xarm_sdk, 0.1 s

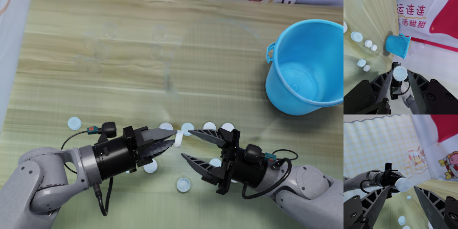R 275 -23 188, 36 91 19, 90 -28 -33, 54. L 282 11 192, 34 -92 -19, 32 -8 94, 33. Camera 139 17 862, 28 0 -96, 1 -100 1
right.set_servo_cartesian([275.2, -23.2, 188.3, -60.0, -67.4, -49.4])
right.set_gripper_position(584)
left.set_servo_cartesian([282.5, 10.9, 191.7, 101.3, 15.5, 23.5])
left.set_gripper_position(355)

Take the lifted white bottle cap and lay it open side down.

right.set_servo_cartesian([276.2, -17.8, 190.4, -52.8, -65.2, -56.0])
right.set_gripper_position(594)
left.set_servo_cartesian([280.6, 6.0, 194.5, 97.4, 18.7, 22.4])
left.set_gripper_position(0)
